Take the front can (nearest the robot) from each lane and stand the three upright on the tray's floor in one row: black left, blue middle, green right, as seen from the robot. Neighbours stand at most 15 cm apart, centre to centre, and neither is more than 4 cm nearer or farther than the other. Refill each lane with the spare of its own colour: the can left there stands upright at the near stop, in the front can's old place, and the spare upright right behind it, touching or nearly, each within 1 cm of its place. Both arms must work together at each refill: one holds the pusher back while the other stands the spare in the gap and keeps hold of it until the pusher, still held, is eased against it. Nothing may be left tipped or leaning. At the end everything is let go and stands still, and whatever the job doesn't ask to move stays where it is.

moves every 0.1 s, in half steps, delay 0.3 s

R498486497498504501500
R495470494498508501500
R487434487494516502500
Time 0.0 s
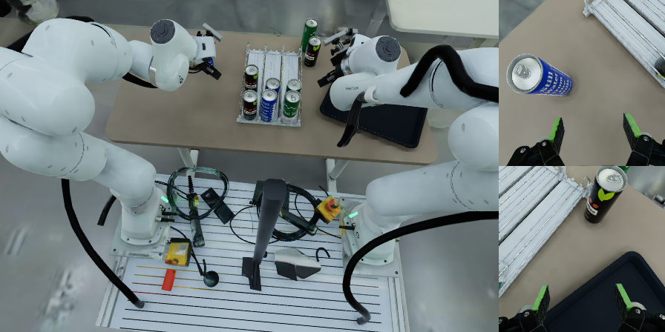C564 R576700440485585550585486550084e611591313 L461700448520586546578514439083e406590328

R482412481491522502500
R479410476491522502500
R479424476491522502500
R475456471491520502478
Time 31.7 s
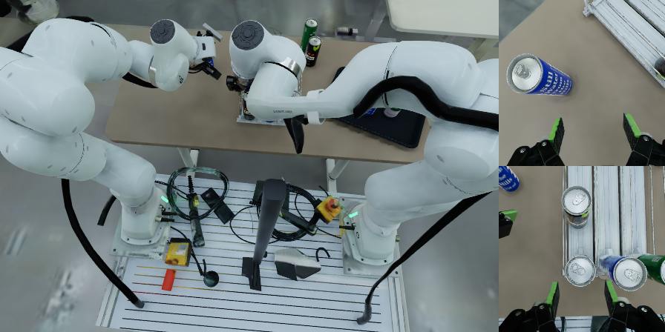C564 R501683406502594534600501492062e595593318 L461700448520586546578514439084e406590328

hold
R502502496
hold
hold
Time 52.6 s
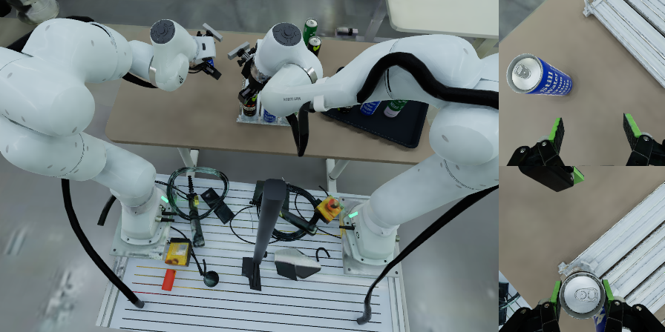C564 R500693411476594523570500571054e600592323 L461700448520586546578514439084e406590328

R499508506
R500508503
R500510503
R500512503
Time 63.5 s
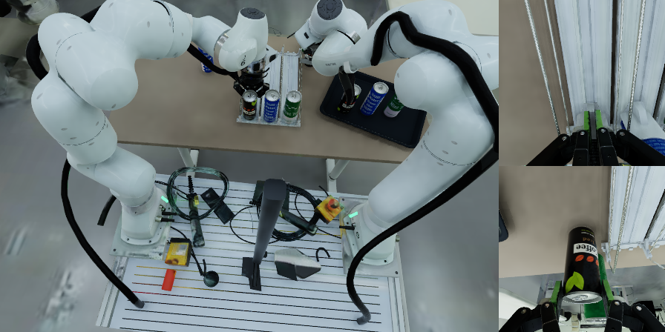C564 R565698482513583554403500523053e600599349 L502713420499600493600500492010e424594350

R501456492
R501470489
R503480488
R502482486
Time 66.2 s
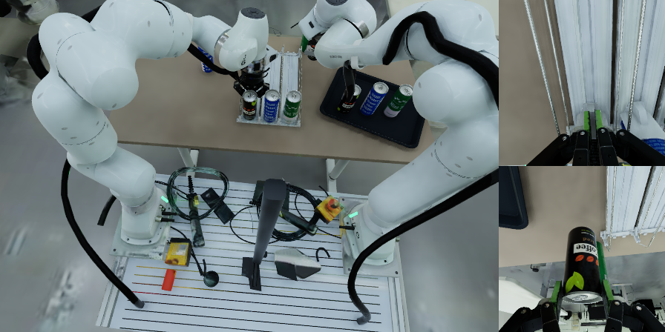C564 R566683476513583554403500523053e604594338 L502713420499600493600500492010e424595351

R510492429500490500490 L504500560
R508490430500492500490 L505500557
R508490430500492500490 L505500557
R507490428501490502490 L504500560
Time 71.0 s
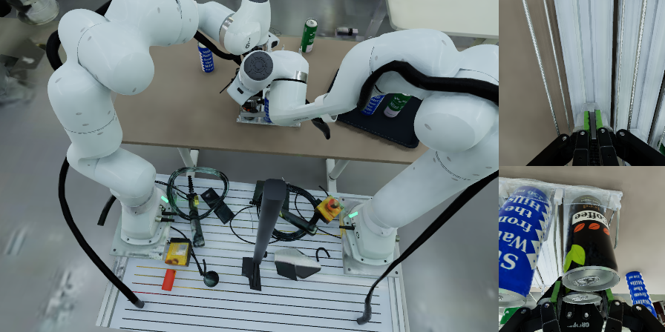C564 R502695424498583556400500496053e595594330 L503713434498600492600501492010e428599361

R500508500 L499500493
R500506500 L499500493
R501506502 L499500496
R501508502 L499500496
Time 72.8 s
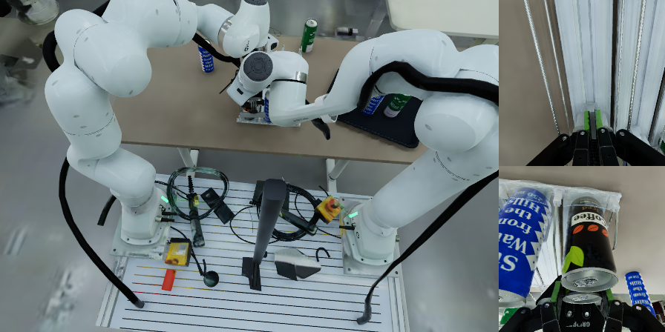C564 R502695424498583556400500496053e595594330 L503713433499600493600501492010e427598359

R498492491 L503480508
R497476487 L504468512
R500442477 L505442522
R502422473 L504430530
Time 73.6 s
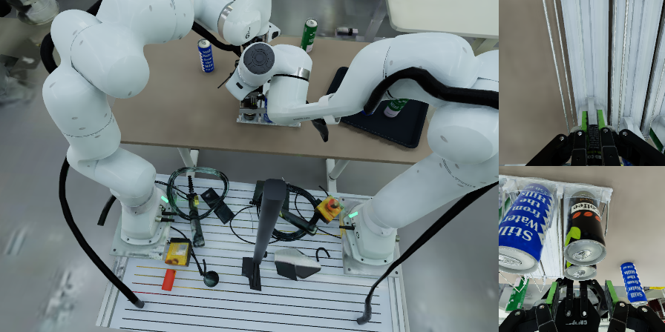C564 R501685421497583556400499496062e598592324 L503704435498600493600501492015e426597358

R551494519 L453478505502500496512
R546498520498504501500 L465482505
R553500522 L469486506
R566500532500504500500 L461484508
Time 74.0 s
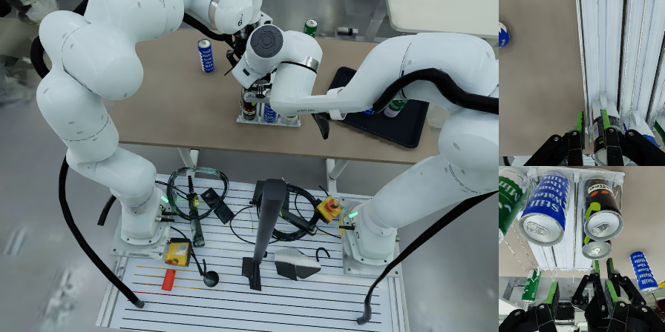C564 R510676424501583556400500501062e602592320 L495696438499600492600501492028e423596355

R559500535500504500500 L471484505
R551502536500506500500 L487488503
R551500541 L491492505
R547502547500504500509 L492492506
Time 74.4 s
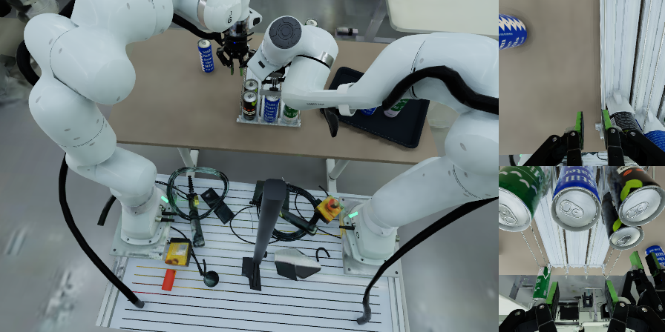C564 R521675430502583556400500504062e605591318 L487694439499600492600500492029e420594351

R547504550500504500509 L497490505
R541502552500504500506 L501492504
R536504558500504500500 L502492506
R532504559500506500500 L502492506
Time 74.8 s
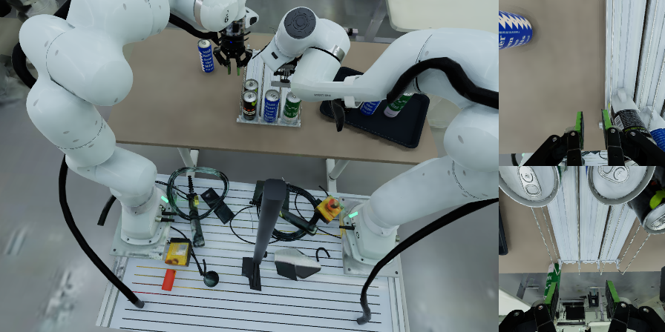C564 R531676439505583556400500508068e606591319 L485694438499600492600500492029e419593349

R529504559 L502492506
R531504562500504500500 L502494506
R530504563500506500500 L502494506
R527504563 L502496503
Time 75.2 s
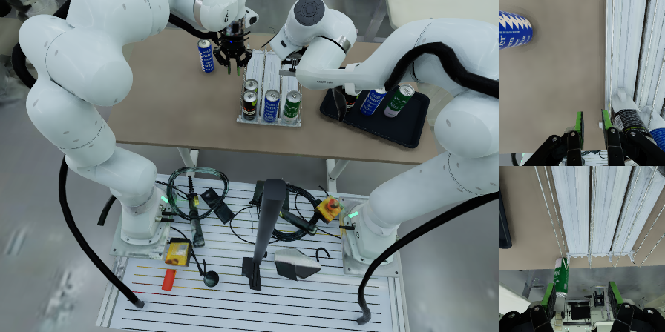C564 R539676451506583556401500512070e605592324 L485693438499600492600500492029e419593349

R525504564499504498500 L501496502
R527504563500504500500 L500496503
R526504561500504500500 L500496503
R526506561498504501500 L501496504
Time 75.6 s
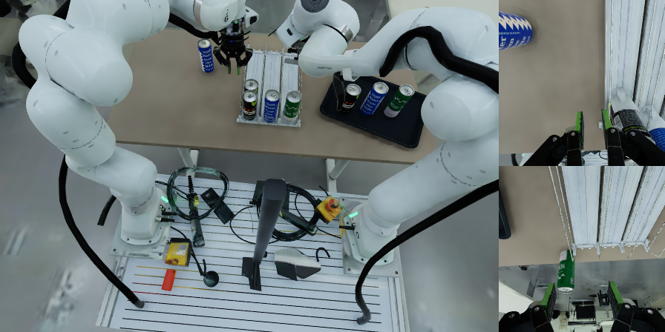C564 R545677463509583555401500515070e603593332 L485693439499600493600500492029e419593349

R528506564498506501500 L501496504
R527504563 L501496504
R527510560499504498500 L501496504
R524510555500504500500 L501496504
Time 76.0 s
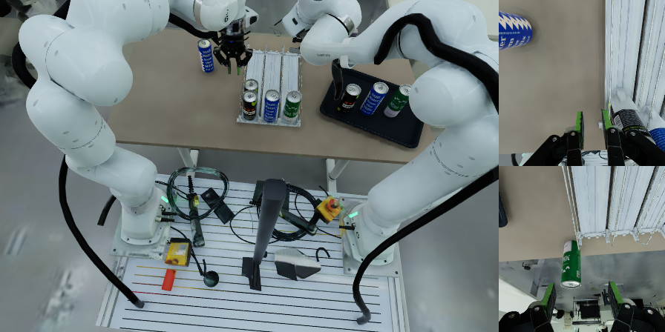C564 R551678476510583555402500519070e601595340 L485693439499600493600500492029e419593349

R520510548 L501496502
R515510539500504500500
R514508530
R511508527
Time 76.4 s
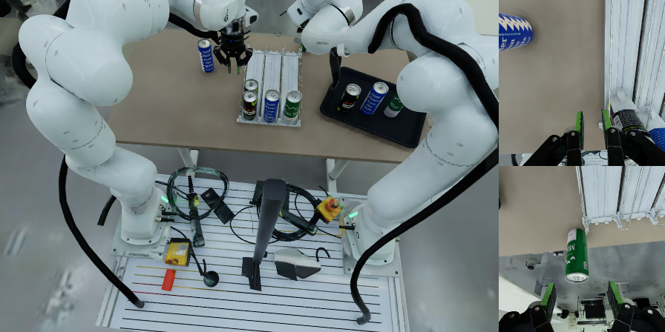C564 R557680488512583555402500522070e599599348 L486693439500600493600500492029e419593349

R509508524
R506504518498502501500
R506504513
R503504508
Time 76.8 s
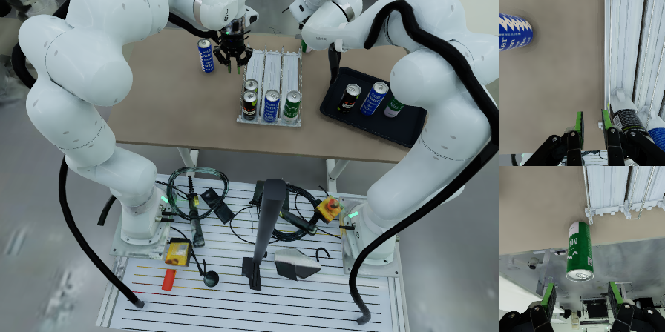C564 R560681493513583555403500523070e599601353 L486693439500600493600500492029e419593349

R503504508
R504504512
R507504515
R504506512
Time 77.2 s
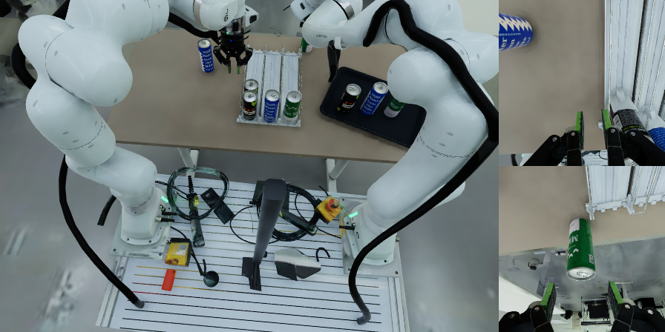C564 R561682496513583554403500524070e598602355 L486692439500600493600500492029e419593349

R501504504
hold
hold
hold
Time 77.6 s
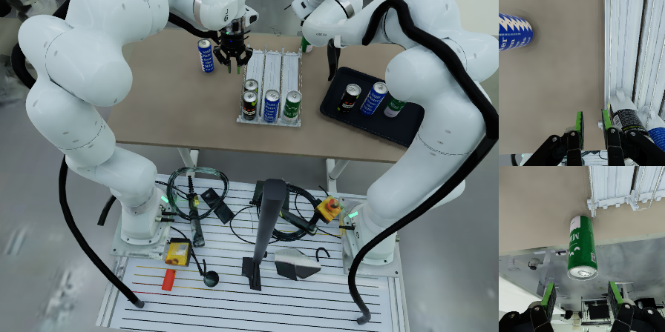C564 R562683499514583554403500524070e598603357 L486692439500600493600500492029e419593349

R501508507
R502516512
R503534523
R505542529
R506544523
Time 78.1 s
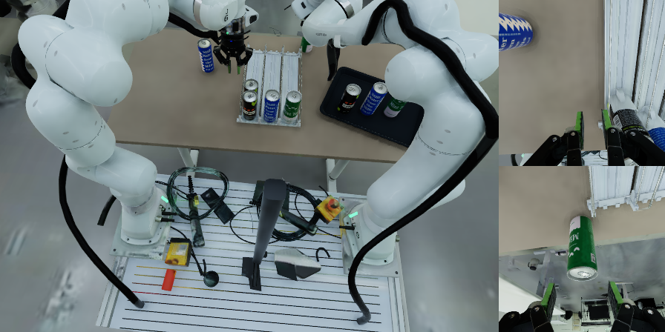C564 R562684499513583554403500524070e598604358 L486692439500600493600500492029e419593349

R503540513
R500526503
R500518503
R501508502
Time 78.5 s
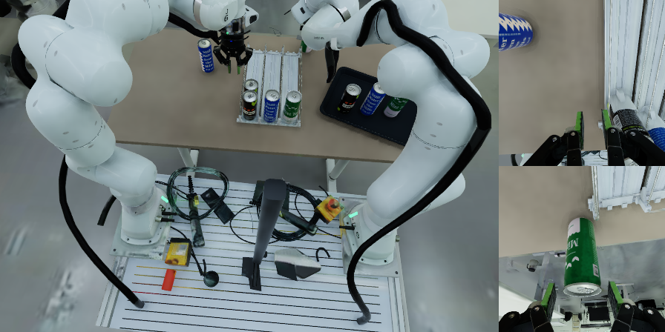C564 R563691503513583554403500524070e597607363 L486692439500600493600500492029e419593349

hold
R500500500502502499460
R500500500502502499460
R500500500500502500460
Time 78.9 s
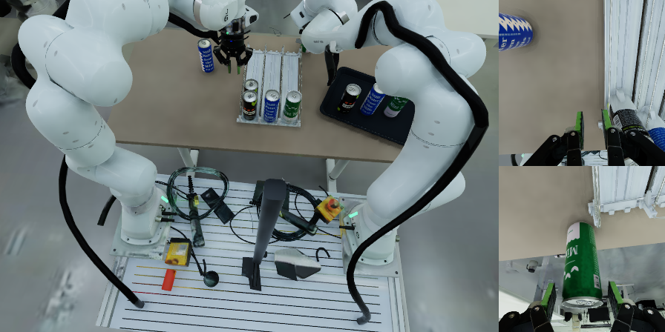C564 R563695504513583554403500524070e596608364 L486692439500600493600500492029e419593349

R502502499500500500460
R502502499500500500460
R502502499499500498460
R502486499500500500460
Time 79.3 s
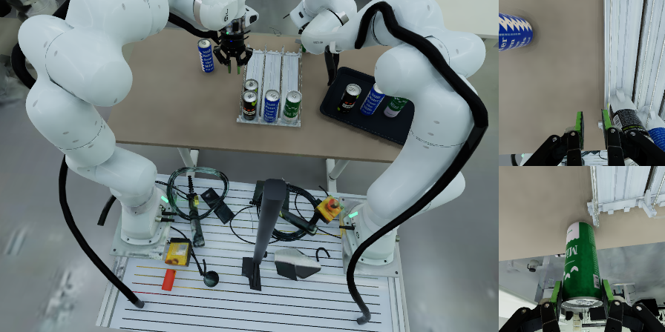C564 R563695504514583554403500525054e596608364 L486692439500600493600500492029e419593349

R502472499
R500432500
R500406497
R501404492
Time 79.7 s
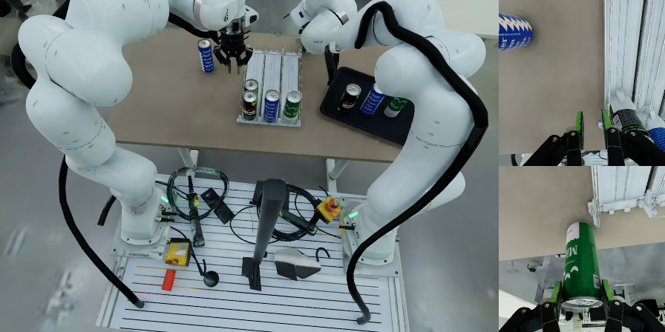C564 R563694504514583554403500525054e596608364 L486692439500600493600500492029e419593349

R501420489
R501450492
R502466496
R500486497
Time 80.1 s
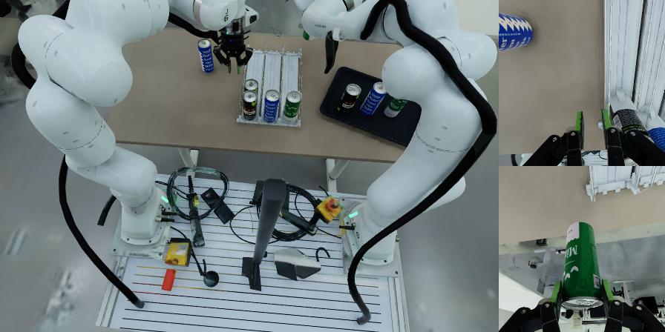C564 R563677503514583554403500525054e598605359 L486692439500600493600500492029e419593349

R500494500
R500496500
hold
R500496500
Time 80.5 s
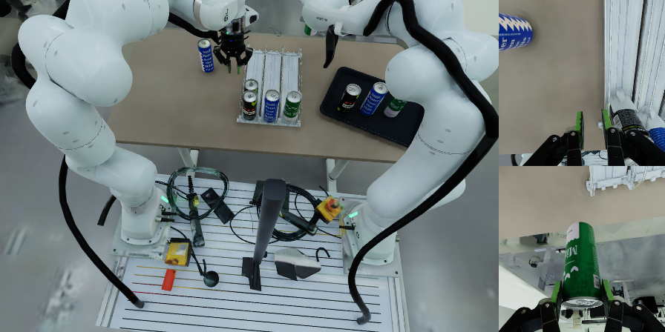C564 R563672503514583554403500525054e598603358 L486692439500600493600500492029e419593349

R500496500
hold
hold
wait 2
R503500485
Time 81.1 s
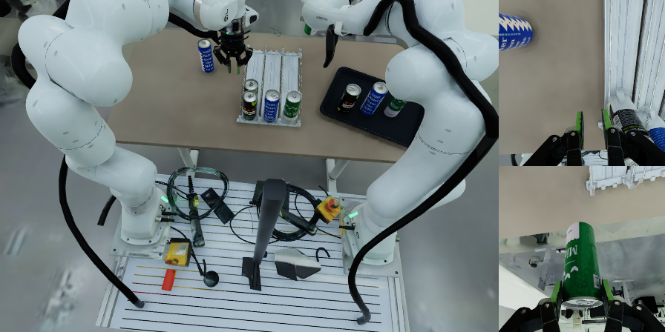C564 R563672503514583554403500525054e599603357 L486692439500600493600500492029e419593349

R505500471499498498490
R506500444500494500490
R506498431500492500490
R509502437501494502490
R508502440500494500490
R507502438503494500490
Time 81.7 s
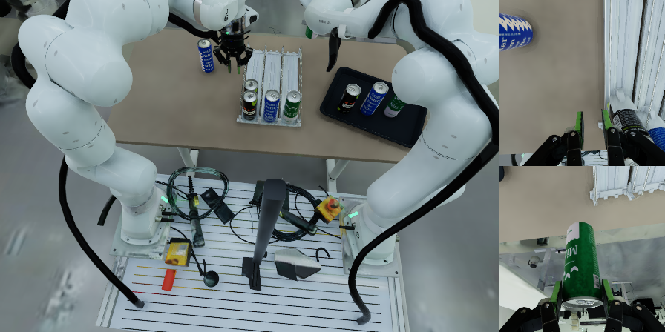C564 R564671495513583554403500522054e600600352 L486692439500600493600500492029e419593349

R509502434501494502490
R508498433501494502490 L510502500
R509502434500494500490 L522502498
R506502437500494500490 L527504499
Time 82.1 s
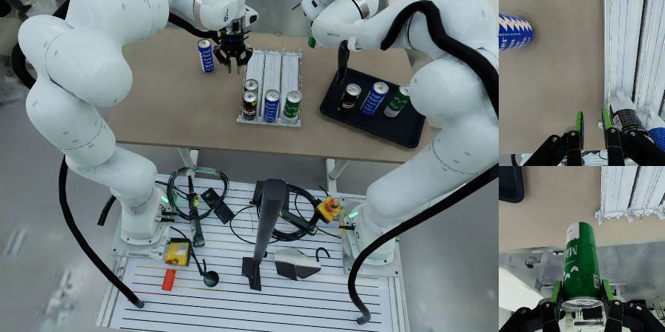C564 R565672484511583554402501518054e603595342 L486692439500600493600500492029e419593349

R509500434501492502490 L544506501
R508500433501492502490 L558508500
R507502435501494502490 L564508497
R506502434500494500490 L563506499
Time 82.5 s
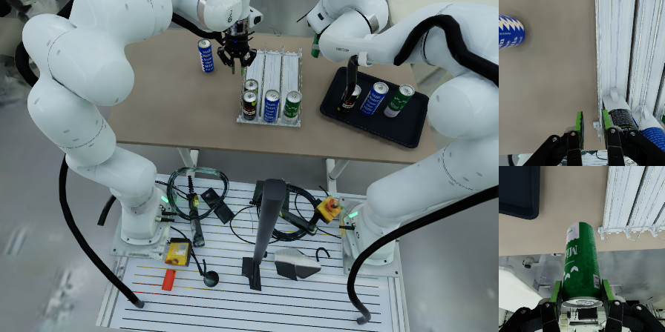C564 R567671471508583555401501514054e607592329 L489693438500600493600499492029e420594350

R507500435500494500490 L562506501
R509502434501494502490 L564506497
R508500433501494502490 L564508497
R508502433500492503490 L566506499
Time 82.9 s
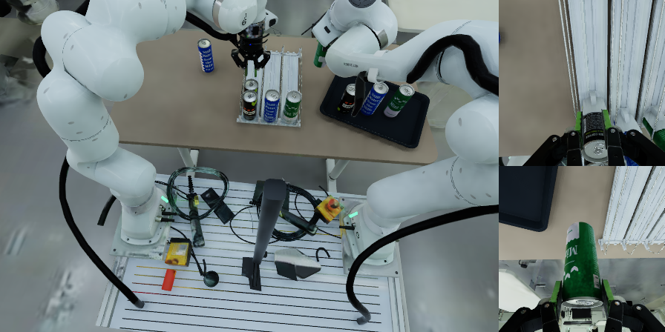C564 R568671456506583555400501509054e611591315 L503694437501600493600499492029e425596356

R506500437498492501490 L563506499
R509500434500494500490 L564508497
R508500433500494500490 L566506499
R506502434501494502490 L564506497
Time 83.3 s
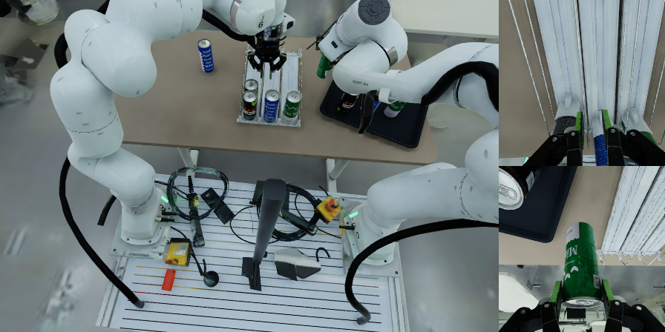C564 R570671443503583556400500504054e616593302 L517696436501600493600499492029e430600362

R506500437500494503490 L566508496
R507500438500494503490 L564508497
R505500458 L544504498
R503500472500496500490 L527508486
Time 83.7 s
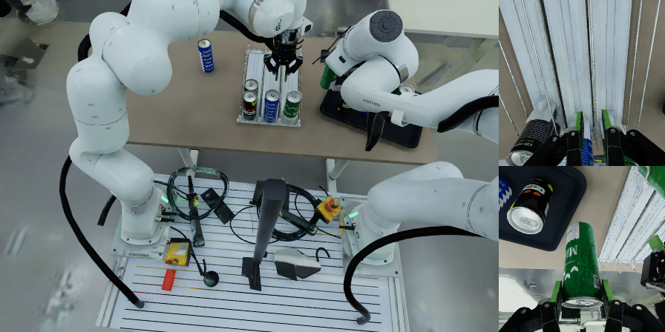C564 R571671429500583556400501500054e623596289 L530697435501600493600499492029e437605367

R500502484 L516508475
R498500488 L514506476
R499498493 L504506476
L492504481
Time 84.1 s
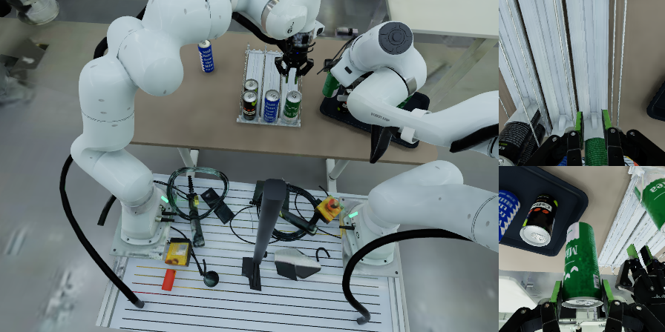C564 R572671422499583556400501497054e628601281 L539699432500600493600499492029e442609370

L494506474
L499506476
L498506484
L497504487
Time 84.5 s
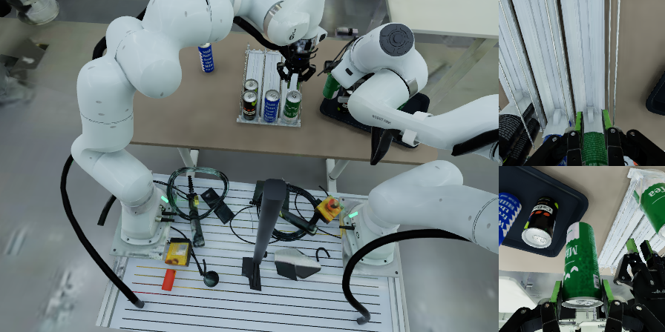C564 R573671420498583556400501496054e629601280 L540700427500600493600500492029e442608367

L499504486
L499504486
L499504486
L498502491
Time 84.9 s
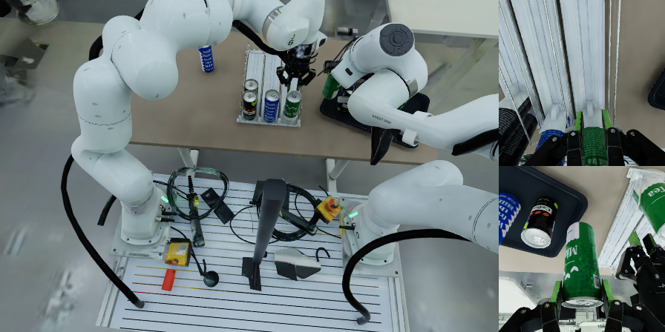C564 R572671420498583556400500496054e629601280 L540701423500600493600500492029e441606366

hold
hold
hold
hold
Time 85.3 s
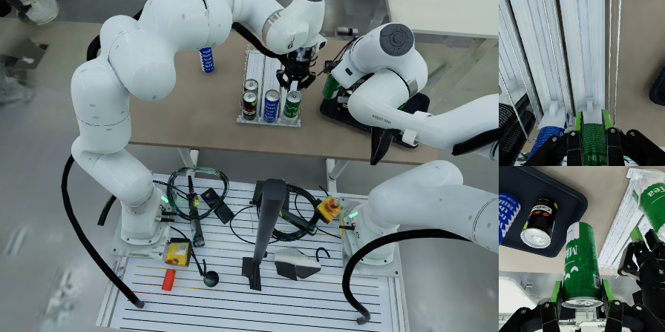C564 R572671420498583556400500496054e629601280 L539701421500600493600500492029e440605364

L499514496500500503486
L498528488500500503486
L499538486501500502488
L500534490
L495526494
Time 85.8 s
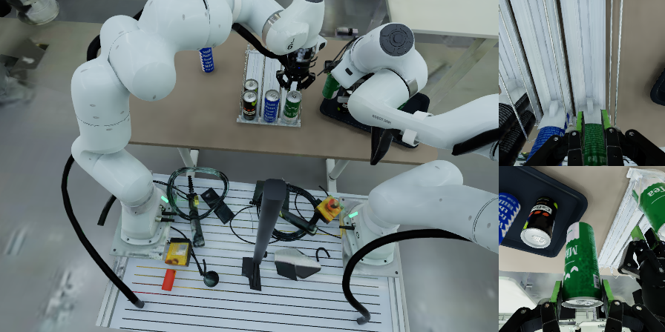C564 R572671420498583556400500496054e629601280 L539702421500600493600500492027e440605364

L498514497
L498510497
L499510498
L498516497
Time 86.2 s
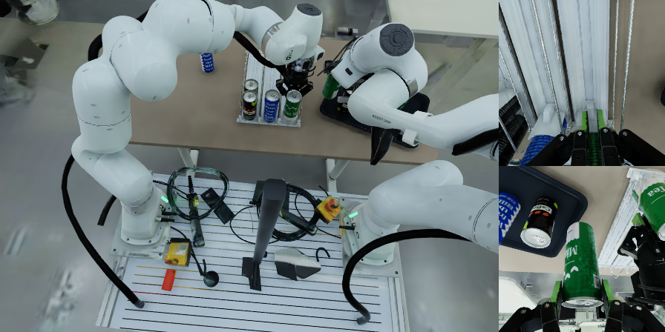C564 R572671420498583556400500496054e629601280 L539709418499600493600500492015e441606364

L499516498
L502510499
L502508499
L500508497
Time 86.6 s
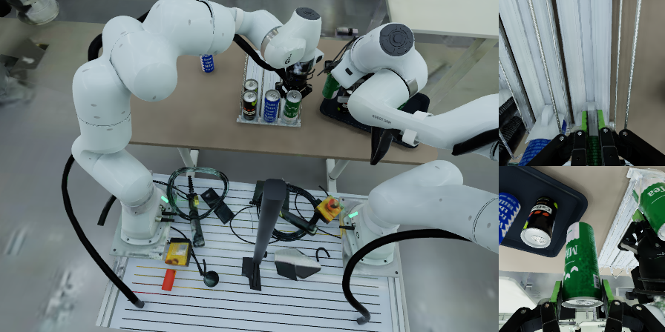C564 R572671420498583556400500496054e629601280 L539711417499600493600500492015e441606364

L499508498
L500506500
L499506498
L499506498
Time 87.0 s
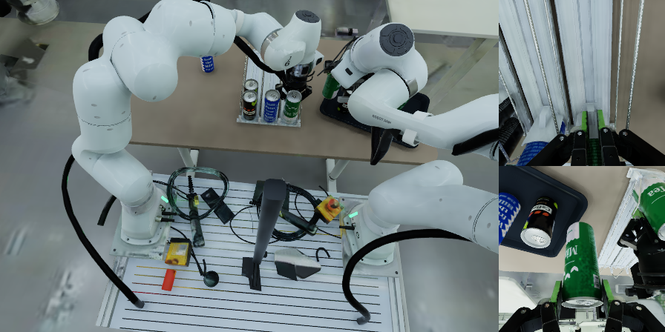C564 R572671420498583556400500496054e629601280 L539712416499600493600500492015e441606364

L499506498500500500484
L499506498500500500484
L499504498500500500487
L500504500498500501490
L500504500498500501490
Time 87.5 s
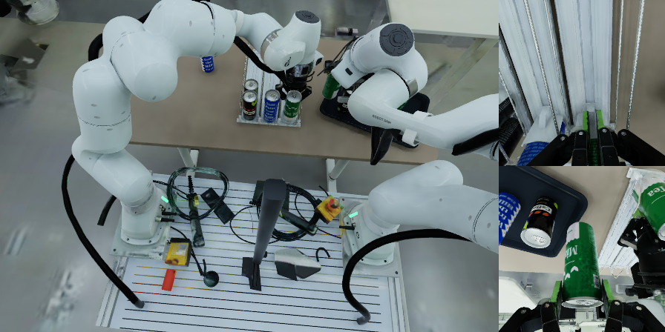C564 R572671420498583556400500496054e629601280 L539713416499600493600500492011e441606364

L499504498498500501490
hold
hold
hold
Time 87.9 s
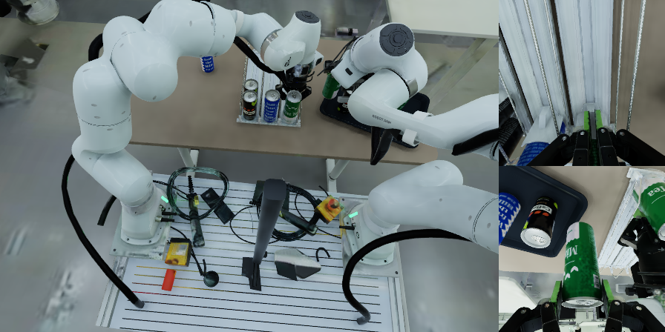C564 R572671420498583556400500496054e629601280 L539713416499600493600500492010e441606365

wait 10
L501504517
L502504534
L506502562
L507502576
L506502569
R487500500 L505502567
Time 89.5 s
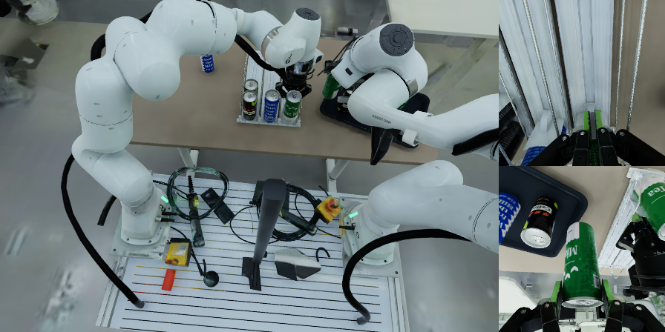C564 R572671420498583556400500496054e629601280 L539713420499600492600500492010e442608367

R474500503 L505502570
R474500503 L504502560
R458500505 L502502542
R441500506 L501502524
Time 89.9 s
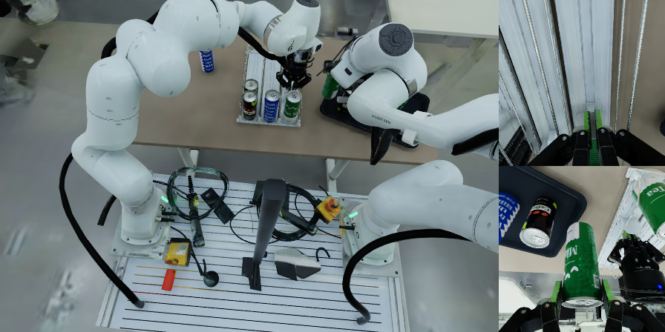C564 R571671420498583556400500496054e628601281 L540713433499600492600500492010e445613372

R430500505 L501502524
R437500507 L502502519
R437498507 L500502510
R433500505 L499502506
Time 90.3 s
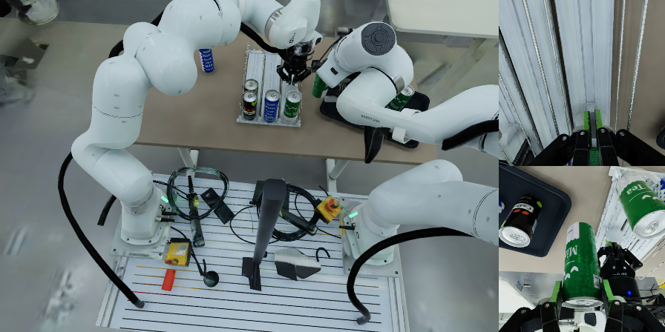C564 R561671421498583556400500496054e625598286 L541713440499600491600500492010e447617376

R437502507 L501502507
R442500508 L501502507
R457510504 L501502507
R474520503 L501502507
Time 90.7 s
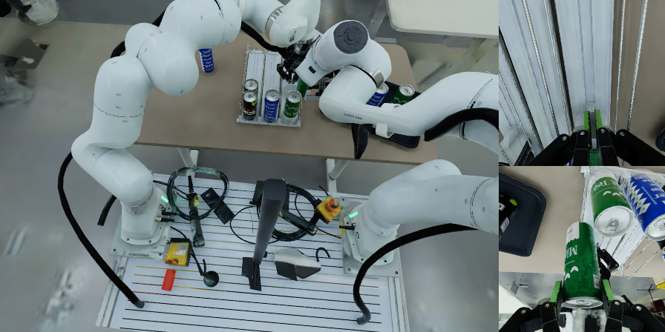C564 R549671422498583556400500496054e620595292 L541713441499600491600500492010e448618377

R496546501 L501502507
R498564501 L501502507
R500556500 L501502507
R501542502 L501502507
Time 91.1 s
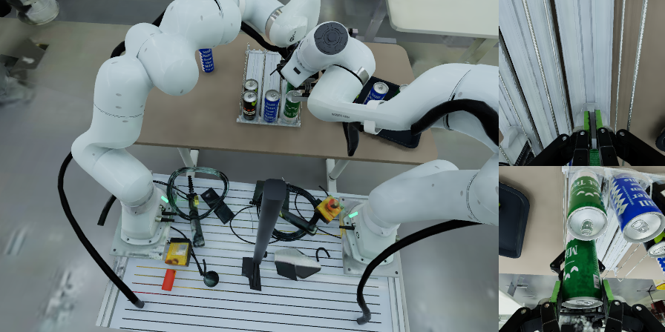C564 R540674423498583555400500496054e615593299 L541713441499600491600500492010e448618377

R502536499 L501502507
R501546494 L499502493
R499538496 L498502481
R500520497 L498502468
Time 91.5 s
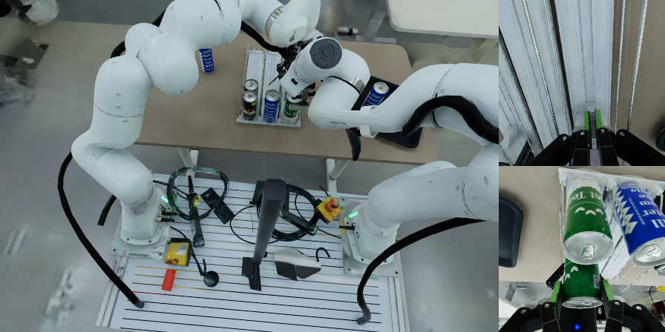C564 R539685423498583555400501496054e612592302 L541713441499600491600500492010e448618376

R501514494 L498502471
R502512496 L497502477
R502510499 L498502481
R500506500 L499502486
